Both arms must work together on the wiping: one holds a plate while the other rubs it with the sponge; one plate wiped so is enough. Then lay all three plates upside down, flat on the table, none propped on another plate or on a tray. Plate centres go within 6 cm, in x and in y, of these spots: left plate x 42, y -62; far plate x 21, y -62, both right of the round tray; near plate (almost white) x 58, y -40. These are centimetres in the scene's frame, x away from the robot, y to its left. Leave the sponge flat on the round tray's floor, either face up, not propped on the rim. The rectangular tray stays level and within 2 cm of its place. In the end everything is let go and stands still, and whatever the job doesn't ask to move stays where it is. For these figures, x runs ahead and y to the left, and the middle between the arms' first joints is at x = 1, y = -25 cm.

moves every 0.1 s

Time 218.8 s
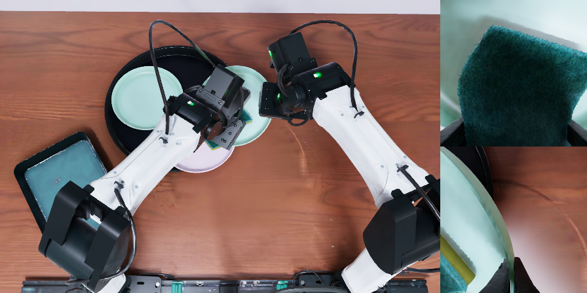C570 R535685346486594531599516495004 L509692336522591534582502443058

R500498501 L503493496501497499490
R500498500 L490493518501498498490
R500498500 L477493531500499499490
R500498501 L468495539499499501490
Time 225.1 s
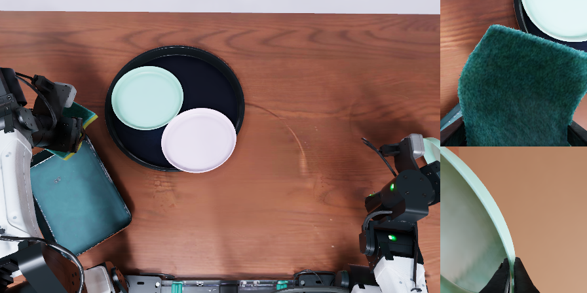C570 R621665304591507540507400503004 L426682329508592538598500480058

R499529495493502500497 L502498501
R494521499499499502497 L502499501
R495520497 L502499501
R498520496497501502497 L501499501
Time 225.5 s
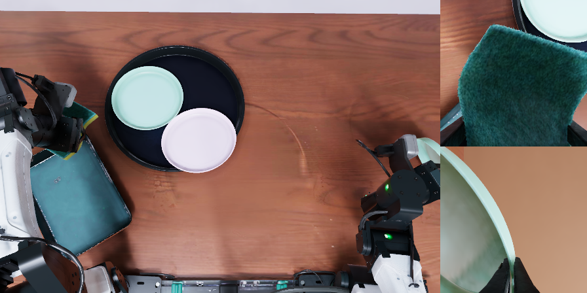C570 R620666305590507542507400502004 L426682329508592538598500479058

R501519494496502501497
R501519493496503501497
R501519493496503501497
R501519493496503501497
R501519493496503501497
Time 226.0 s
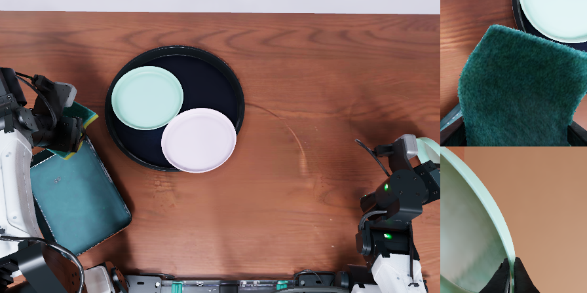C570 R619667305590507542507400502004 L426682329508592538598500479058

R501519493496503501497
R502519493496502501497
R502518493496502501497
R502518493496502501497
R502518493496502501497
R502518493496502501497
R503529489494503501497
R503535487493504501497
R504533490494504501497
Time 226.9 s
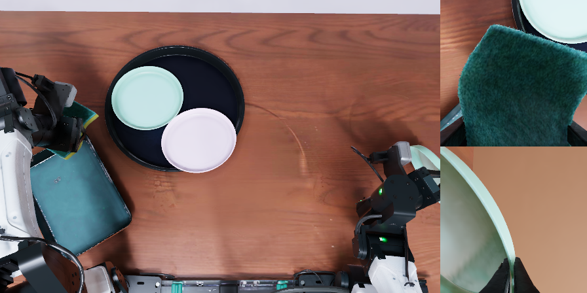C570 R619673303590509542508400505004 L426682329508592539598500479058

R505528492496503501497
R501524491496503501514
R497523490494503501506
R492506492499502502513
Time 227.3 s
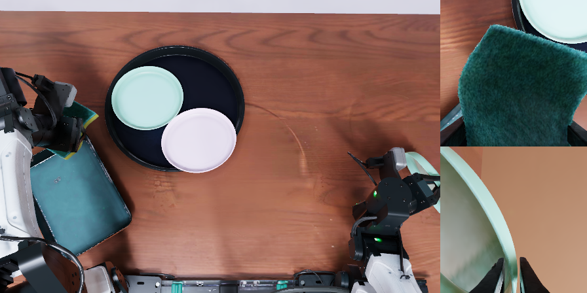C570 R619679302591512540509401509013 L426682329508592539598500479058

R488493494504502503508
R487490494507503504513
R487490495508504505508
R488497494506504506509
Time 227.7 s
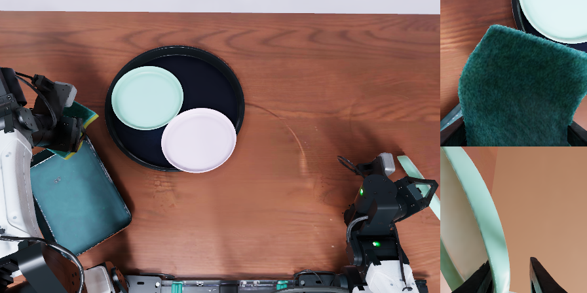C570 R614682299590518540513402516028 L426682329508592539598500479058

R488501494506505506505
R488503495506505506507
R489503496507505506505
R489506497508505507506
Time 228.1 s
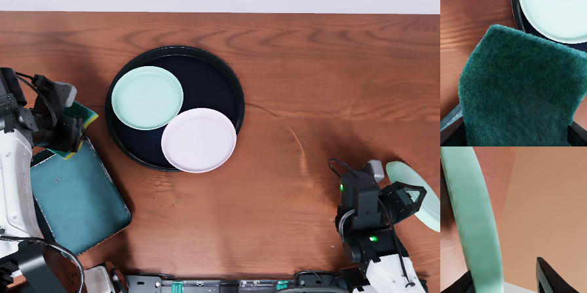C570 R609687296588527538519405523037 L426682329508592539598500479058

R488507498509505508500
R486512499509504510507
R484517501510504513505
R486526497507504514505
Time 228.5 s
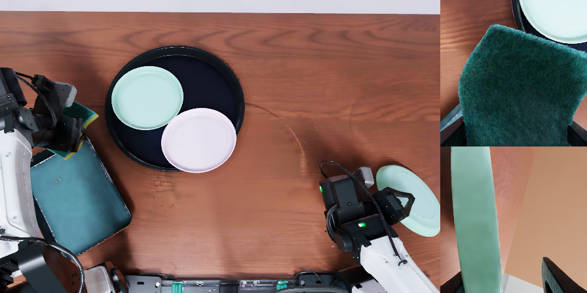C570 R605695294586535536527407526044 L426682329508592539598500479058

R487534492503504514500
R489536492502504514500
R491537492501503513500
R497536490498504510500
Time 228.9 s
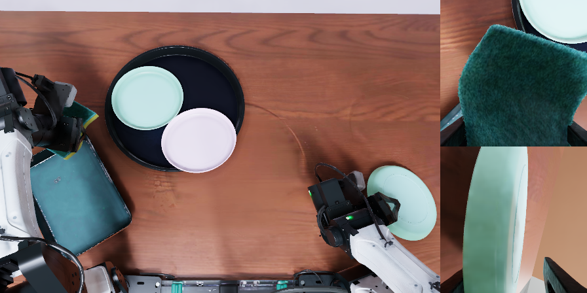C570 R602705293582547534541412522046 L426682329508592539598500479058

R501534487493503508500
R502528487492503506500
R502523487493502505500
R492512494495500505500
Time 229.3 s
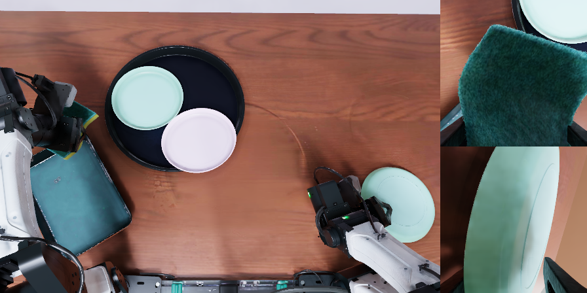C570 R601712292578554531548416524046 L426682329508592539598500479058

R483502499498499505500
R475497498500500506500
R470494500504503508500
R471487498507505510500
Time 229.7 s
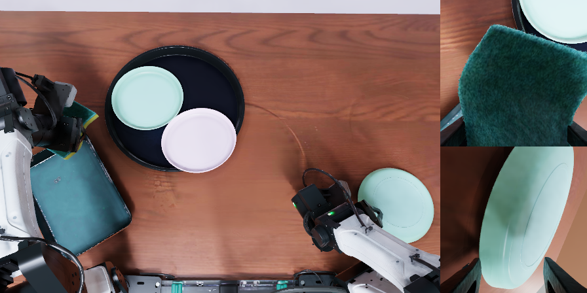C570 R595712289576559529549420533046 L426682329508592539598500479058

R473479498509506511500
R471471503510508514500
R469467508509511516500
R462476517505519522500
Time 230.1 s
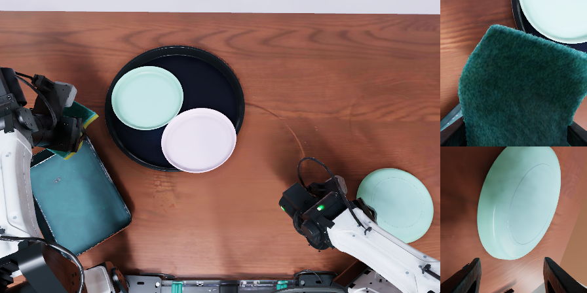C570 R585702289570566527561425526046 L426682329508592539598500479057

R456487523501525527500
R447495529498527532500
R441498531496527536500
R434497534496527540495
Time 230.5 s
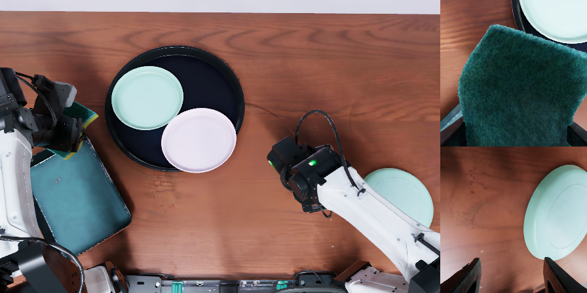C570 R568698301549586513586450506046 L426682329508592539598500479057

R431495536495526541495
R428492539494525543495
R426490543494524544500
R424484547494521545500
